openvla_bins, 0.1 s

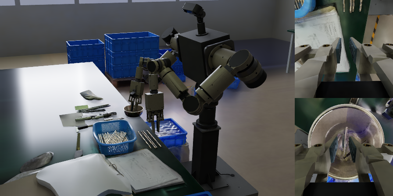R -88 73 2144, -15 98 14, -81 -20 55, 21. L 41 154 1626, 5 97 22, 94 -12 32, 15. Camera 845, 0 -94 -34

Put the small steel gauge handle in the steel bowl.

131 111 122 128 128 128 76 128 128 128 128 128 128 48
